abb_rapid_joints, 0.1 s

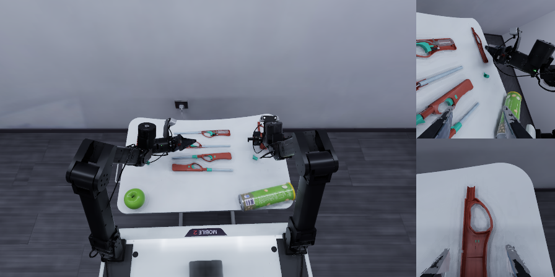R joints 5 116 49 23 5 5, 459 -283 42, 70 -3 -71, -4 -100 1, 54. L joints -17 114 50 33 50 -34, 382 45 141, 29 -90 -33, -37 -42 83, 46. Camera -96 -13 996, 50 -1 -87, -4 -100 -1
T_ROB_R: MoveAbsJ [5.2,115.8,49.5,23.2,5.3,4.5], vmax, fine, tool0;
T_ROB_R: g_MoveTo 54.2;
T_ROB_L: MoveAbsJ [-17.4,113.6,49.8,33.0,49.8,-34.1], vmax, fine, tool0;
T_ROB_L: g_MoveTo 45.8;

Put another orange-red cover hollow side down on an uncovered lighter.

T_ROB_R: MoveAbsJ [5.1,115.9,49.5,23.9,4.9,4.4], vmax, fine, tool0;
T_ROB_R: g_MoveTo 54.8;
T_ROB_L: MoveAbsJ [-17.4,113.7,50.0,33.2,49.7,-34.0], vmax, fine, tool0;
T_ROB_L: g_MoveTo 46.4;
